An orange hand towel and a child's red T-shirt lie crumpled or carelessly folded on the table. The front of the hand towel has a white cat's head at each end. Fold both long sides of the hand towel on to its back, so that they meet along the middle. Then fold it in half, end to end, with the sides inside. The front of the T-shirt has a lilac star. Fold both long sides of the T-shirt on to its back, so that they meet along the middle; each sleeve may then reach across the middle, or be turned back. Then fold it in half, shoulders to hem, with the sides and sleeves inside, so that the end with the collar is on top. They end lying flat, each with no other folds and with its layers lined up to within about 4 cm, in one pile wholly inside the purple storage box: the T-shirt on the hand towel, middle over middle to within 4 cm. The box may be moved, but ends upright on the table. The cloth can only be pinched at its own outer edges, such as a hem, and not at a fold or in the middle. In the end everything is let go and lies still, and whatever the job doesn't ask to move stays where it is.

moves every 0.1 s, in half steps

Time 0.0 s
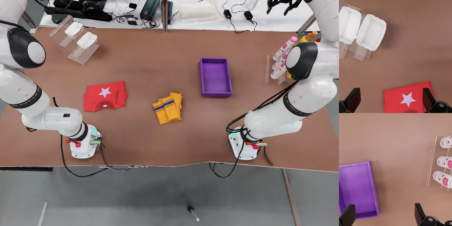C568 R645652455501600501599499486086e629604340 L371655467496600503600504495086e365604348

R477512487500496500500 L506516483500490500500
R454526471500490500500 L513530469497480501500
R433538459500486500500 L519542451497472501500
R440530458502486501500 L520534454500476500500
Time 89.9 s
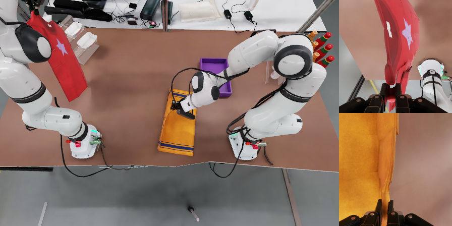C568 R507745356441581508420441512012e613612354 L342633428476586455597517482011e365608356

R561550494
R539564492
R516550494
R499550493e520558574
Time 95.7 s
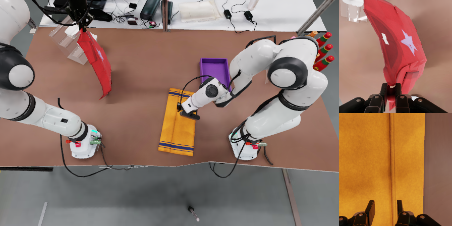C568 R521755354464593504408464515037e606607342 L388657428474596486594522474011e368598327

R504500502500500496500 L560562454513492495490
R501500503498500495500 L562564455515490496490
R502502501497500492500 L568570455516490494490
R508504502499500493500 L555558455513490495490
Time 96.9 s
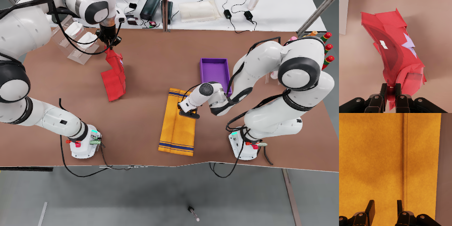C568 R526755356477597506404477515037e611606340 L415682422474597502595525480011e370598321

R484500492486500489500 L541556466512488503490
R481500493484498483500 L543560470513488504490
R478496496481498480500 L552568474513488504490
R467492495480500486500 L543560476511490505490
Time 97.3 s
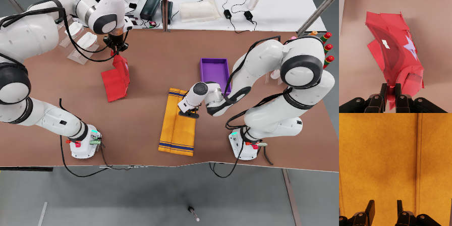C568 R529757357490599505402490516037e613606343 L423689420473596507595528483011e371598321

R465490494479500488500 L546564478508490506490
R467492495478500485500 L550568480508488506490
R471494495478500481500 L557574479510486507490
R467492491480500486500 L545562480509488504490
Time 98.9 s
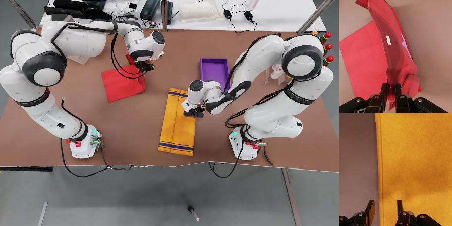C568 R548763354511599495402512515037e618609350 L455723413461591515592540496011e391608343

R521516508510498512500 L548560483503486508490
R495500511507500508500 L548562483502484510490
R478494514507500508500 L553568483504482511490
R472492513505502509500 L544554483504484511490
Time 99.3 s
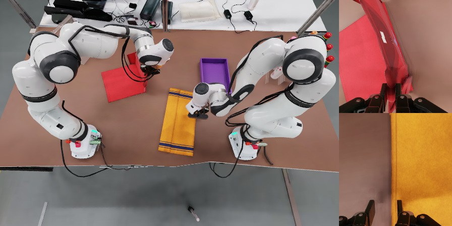C568 R552765354510599498402511514037e617607347 L462732412458589515590543499011e398615350

R471492510503502508500 L544562483504484511490
R476494508504502506500 L543566485502484510490
R483494507 L546572487503484512490
R487496505 L537558489502486510490
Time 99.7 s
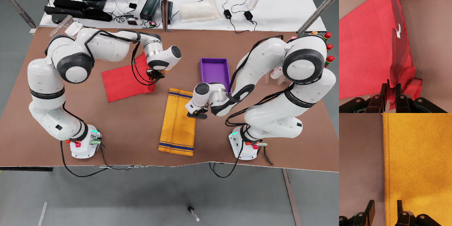C568 R550765355508600499401508515037e617607346 L468741410454588513589546502011e405622354

R492498503e506504512 L537564489502484510490
R496500500e506506512 L539568488501484512490
L539570488503484512490
R498502495 L535560488504486511490
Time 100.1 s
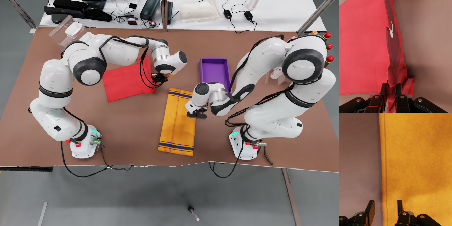C568 R549764356507600501401507515037e617607346 L474751410449585511586551505011e414633358

R498502495 L525542490503488508523
R499502493 L514534489503490504523
R499502493 L505532489502490501523
R499502493 L496524489502490501514
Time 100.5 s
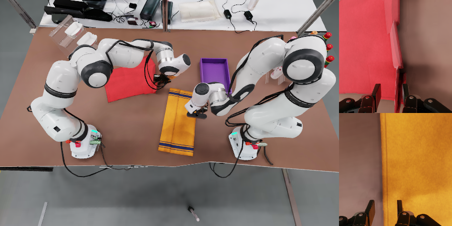C568 R549764356507600501401507515037e617607346 L477754409447584510585553506032e418638359

R496500494 L500512491503490499500
R498500495 L502502492504492500500
R497500496 L502498492503494499500
L502498492
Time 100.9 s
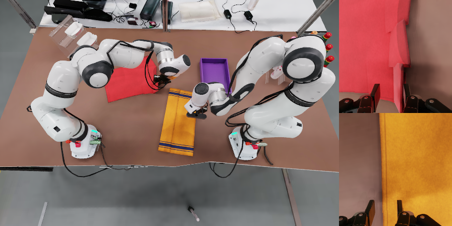C568 R549764355507600499401507515037e618608348 L477756409447584510584553509034e418639359

L499500493
L499500493
L498500495
L498500495
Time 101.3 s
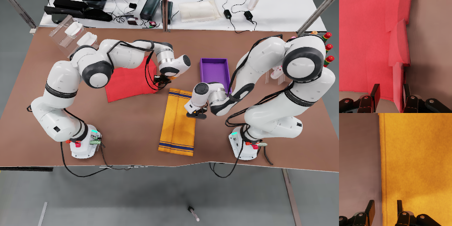C568 R549764355507600499401507515037e618608348 L477756409447584510584553510034e418639359

L498500495
L498500495
L506484496
L512470499
L516460499
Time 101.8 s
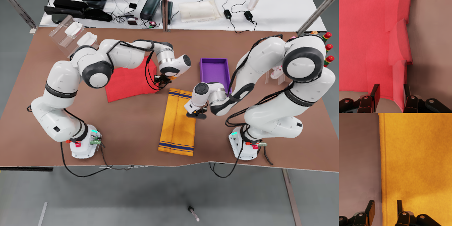C568 R549764355507600499401507515037e618608348 L478755409447584510585552510034e418639359

L515456501
L513458500
L511462501
L509466500
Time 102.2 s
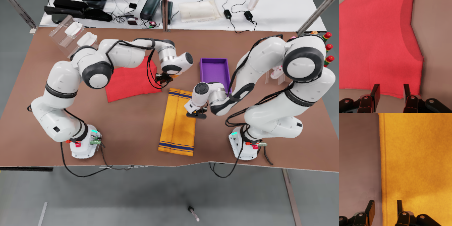C568 R549764355507600499401507515037e618608348 L480750409447584510585552511034e419639358

L507468499
L507470499
L507470499
Re506502505 L503476499
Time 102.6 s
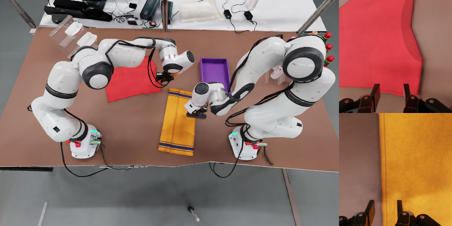C568 R549764355507600499401507515037e618608348 L481747410447584511585552512034e419639358

Re506502505 L501482498
L499486497495502502500
L497488496495504502500
R500500496 L498488499495504502500
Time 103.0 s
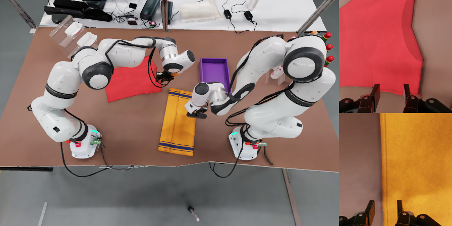C568 R549764356507600500401507515037e618608348 L482747409447584510584552512034e419639358

R500502496 L500490500
R500502496 L500492500
R500502496 L500496500
R500502496
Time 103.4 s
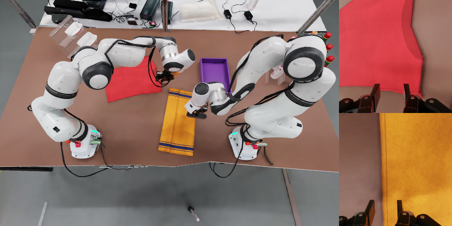C568 R549764356507600500401507515037e618608348 L482746409447584509584553510034e419639358

R500502496
hold
hold
hold
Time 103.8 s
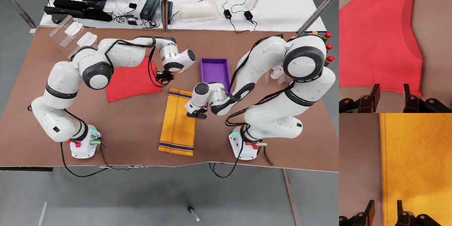C568 R549764355507600499401507515037e618609349 L482745409446584509584553509034e419639358

hold
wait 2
R501508503 L476506522497514496500
R502518501 L456510541492530494500
R502518501 L456510541493528492500
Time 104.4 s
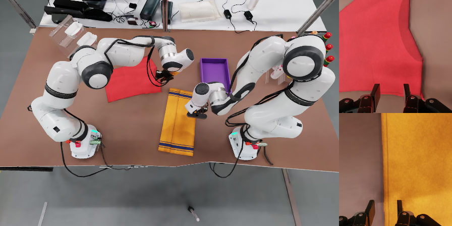C568 R550765356508600500401508515037e618609350 L480747412448585510585552502034e418637358

R497522496 L438510550493534492500
R491522496 L430510557494542490500
R487516498 L444508542495536491500
R482510500 L438510541495538491500
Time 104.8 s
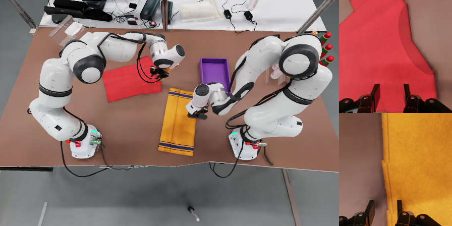C568 R551768356508600500401508515037e617610352 L472749420454588513587548486034e411632360

R488506497 L436510545494544490500
R489506495 L451508532495536493500
R492506494497502501465 L445510536493540492500
R492506494497502501465 L441510543494544490500
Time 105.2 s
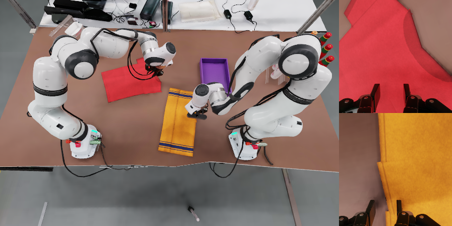C568 R550768356508600500401507515035e617610352 L465750426458590516585544471034e405627362

R492506494497502501466 L456508532495538491500
R499508497498500499482 L448508535494540490500
R498506495497500501489e501506512 L443508539492544489500
R498506495497500501489 L457506528495536491500
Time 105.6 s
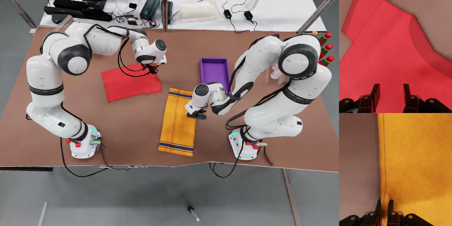C568 R550768356507600500401507515012e617611352 L458752434466592518579539453034e399624363

R498506495497500501489 L450508534494538490500
R498506495 L446510538494544490500
R498506495 L460506527495538491500
R496482494495502491490 L464506525495532491500
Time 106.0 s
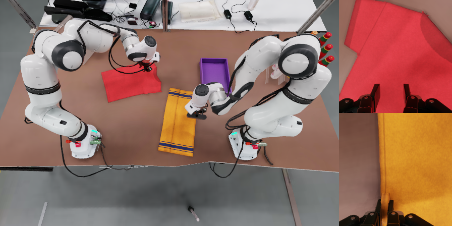C568 R550768356507600501401507515012e617610352 L449754441474595519570532437034e392622365

R494458495494502484490 L469502518496530494500
R491436496492502476490 L473502518496532494500
R484420501492498476490 L473502520497532492500
R473418505492496476490 L470504521495532491500
